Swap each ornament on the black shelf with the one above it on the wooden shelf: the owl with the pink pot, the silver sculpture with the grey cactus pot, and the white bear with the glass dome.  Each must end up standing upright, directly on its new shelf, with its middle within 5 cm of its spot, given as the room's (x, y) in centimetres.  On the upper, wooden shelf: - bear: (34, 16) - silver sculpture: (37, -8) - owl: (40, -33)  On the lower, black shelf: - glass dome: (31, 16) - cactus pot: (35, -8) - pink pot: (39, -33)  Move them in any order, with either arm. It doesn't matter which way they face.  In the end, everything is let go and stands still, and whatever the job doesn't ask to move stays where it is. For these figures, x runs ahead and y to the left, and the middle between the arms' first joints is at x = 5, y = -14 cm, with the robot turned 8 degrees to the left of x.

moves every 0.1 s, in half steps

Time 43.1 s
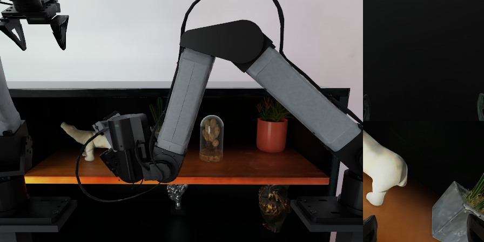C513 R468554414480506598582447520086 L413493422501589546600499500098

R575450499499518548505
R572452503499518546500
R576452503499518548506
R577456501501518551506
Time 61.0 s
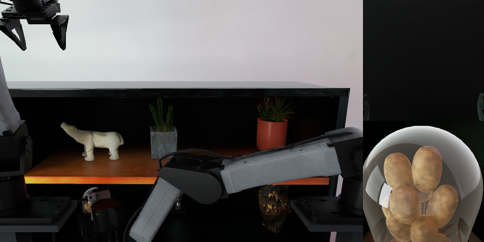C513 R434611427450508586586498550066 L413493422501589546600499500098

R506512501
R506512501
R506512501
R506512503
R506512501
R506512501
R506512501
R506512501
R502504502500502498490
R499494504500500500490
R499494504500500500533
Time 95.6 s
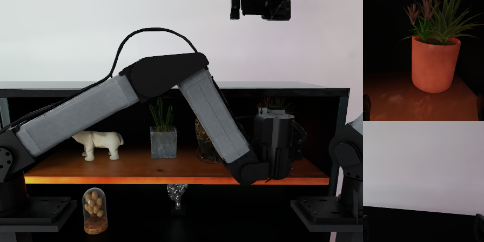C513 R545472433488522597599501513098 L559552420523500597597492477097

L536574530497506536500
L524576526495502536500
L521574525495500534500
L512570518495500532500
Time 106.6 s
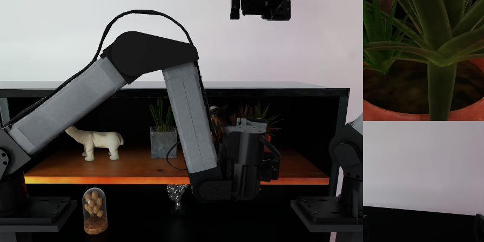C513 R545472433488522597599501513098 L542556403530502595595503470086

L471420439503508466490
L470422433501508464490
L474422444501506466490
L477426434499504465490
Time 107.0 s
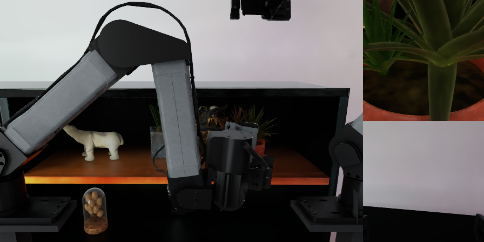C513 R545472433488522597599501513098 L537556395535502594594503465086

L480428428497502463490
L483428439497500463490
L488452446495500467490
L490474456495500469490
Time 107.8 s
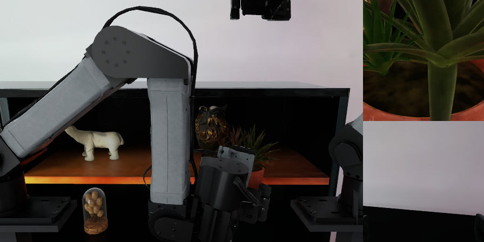C513 R545472433488522597599501513098 L532566380540505592591508460086

L507534479489498466490
L511530481489496462490
L511532483489496462490
L510512485491494464490
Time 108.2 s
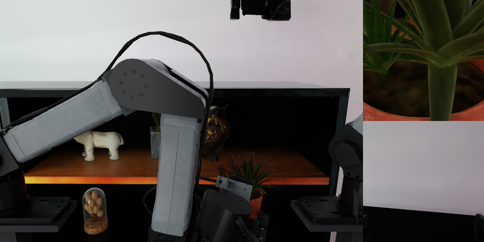C513 R545472433488522597599501513098 L532578378541507591591507459086

L512514490491494464490
L518518490491492462490
L522534491491492462490
L515518492493492465490
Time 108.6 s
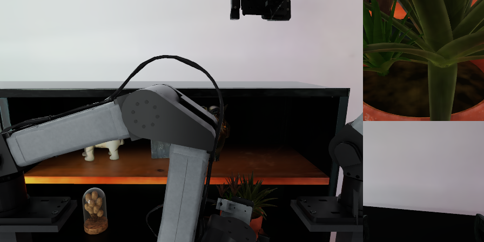C513 R545472433488522597599501513098 L533591378541508591591505459086

L522514503496490469490
L536510513499486467490
L549518521499484465490
L534502519498486469490
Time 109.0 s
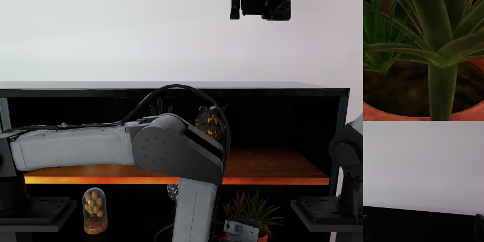C513 R545472433488522597599501513098 L537602378540507592592503460086

L538490532502484470490
L553482538505482468490
L562476533505484466490
L558464543504488470490
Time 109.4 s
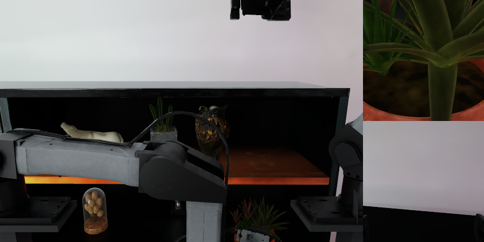C513 R545472433488522597599501513098 L543608384534504594594503466086

L557452553506490475490
L559448551506492473490
L555446563504496472490
L546448570502498474490
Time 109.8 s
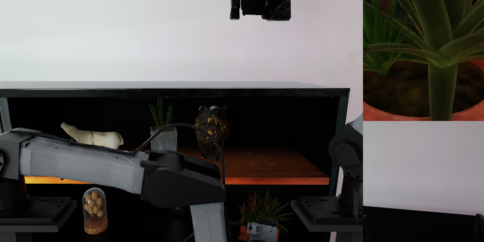C513 R545472433488522597599501513098 L549608394529501596596502471086

L539450552502500474490
L542450559502502472490
L545450563502504470490
L543450551504504472490
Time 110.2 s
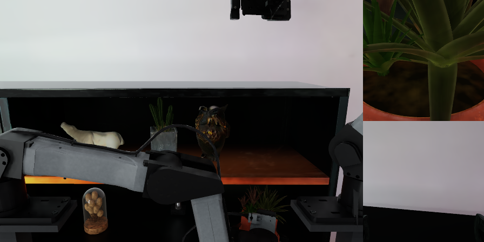C513 R545472433488522597599501513098 L552609404528502596596503472086

L544442561504504470490
L545438567505504468490
L543434553505504468490
L544430561507506469490
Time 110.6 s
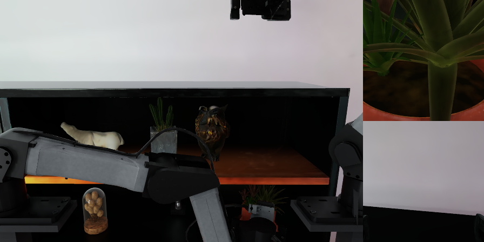C513 R545472433488522597599501513098 L554610415527502596596503473086

L542428569507506469490
L542428557507508467490
L540426560509508467490
L538426556509508467490
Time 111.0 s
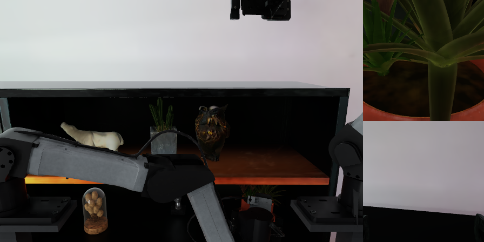C513 R545472433488522597599501513098 L556610425528502596596502472086

L539426540509508467490
L532440529508508473490
L526450518505506477490
L522460513505506479490
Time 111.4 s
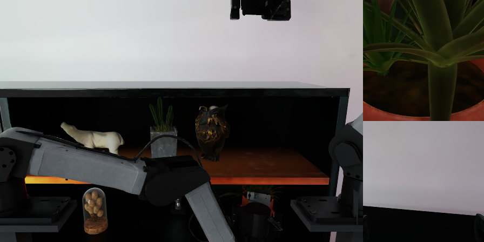C513 R545472433488522597599501513098 L558610430530502595595501470086

L518466513505504482490
L515468510505504482490
L511472508504504486490
L508478503504504488490
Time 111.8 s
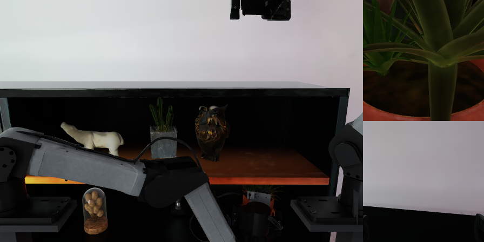C513 R545472433488522597599501513098 L559610430531502595595500469086

L506484503503502490490
L504490503503502492490
L502494502503502494490
L502494502
L502494500
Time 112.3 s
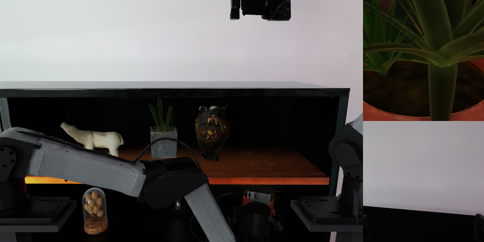C513 R545472433488522597599501513098 L559610431531502595595500469086

L502494502
L502494502
L502494502
L502494500
L502494500
L502494500
L502494500
L502494500
L502494500
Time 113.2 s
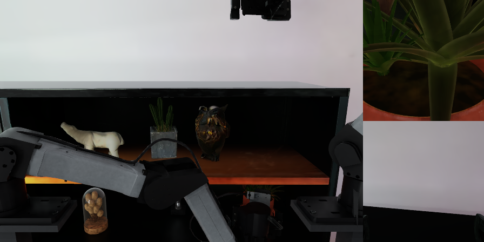C513 R545472433488522597599501513098 L559610431531501595595499469086

L502494500
L502494500
L502494500
L502494500
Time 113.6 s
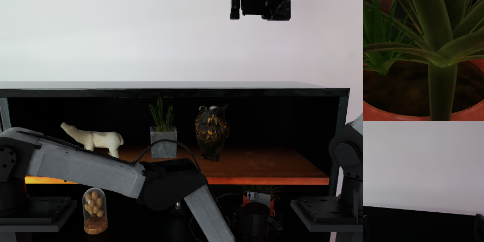C513 R545472433488522597599501513098 L559610431531501595595499469086

L502494502
L502496502
L500494502
L500496500
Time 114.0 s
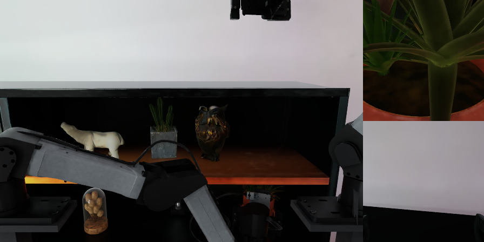C513 R545472433488522597599501513098 L559610431532500595595499468086

L500496500
L500496500
L500498502
L498502502500500500490
L498502502500500500514
L498502502500500500513
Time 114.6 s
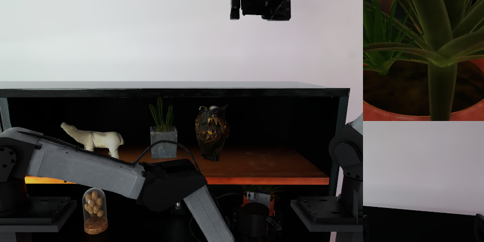C513 R545472433488522597599501513098 L559611431532500595595499468092

L498502502500498500512
hold
L504488499
L504482499
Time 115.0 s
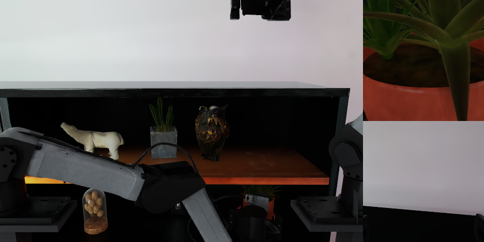C513 R545472433488522597599501513098 L558613431533501595595501467097

L513450482504498486500
L521420467505496477500
L515420452505496477500
L512416447505494477500
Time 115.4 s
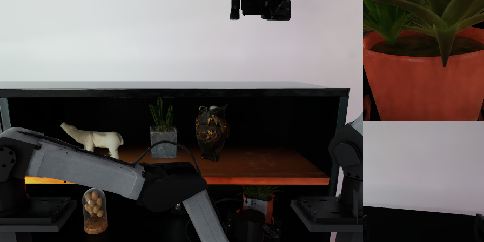C513 R545472433488522597599501513098 L557614428533502594594501467097

L510416445504494476500
L506418446503494478500
L498420443501494480500
L493418438501494480500
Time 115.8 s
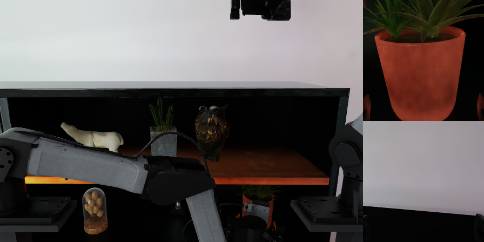C513 R545472433488522597599501513098 L554612418534502594594503466097

L486412429499496480500
L483404425499496480500
L489406440499496478500
L486400445498496475500
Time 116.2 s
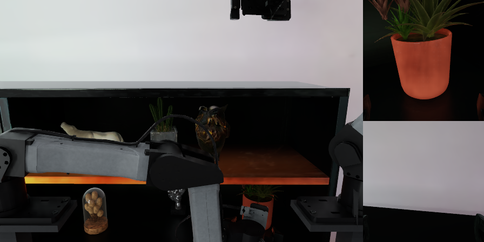C513 R545472433488522597599501513098 L549608406537504593593505463097

L480398446495496477500
L479406452495494479500
L479392448495496477500
L474386442495496477500
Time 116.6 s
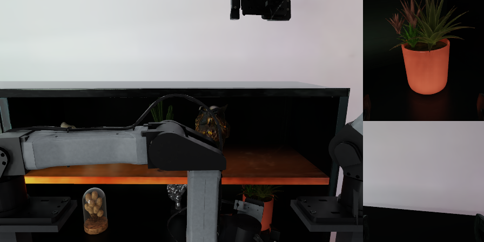C513 R545472433488522597599501513098 L544601399538507592592505462097

L461378438497496479500
L463370438498494475500
L460366445498490475500
L457364451497488477500
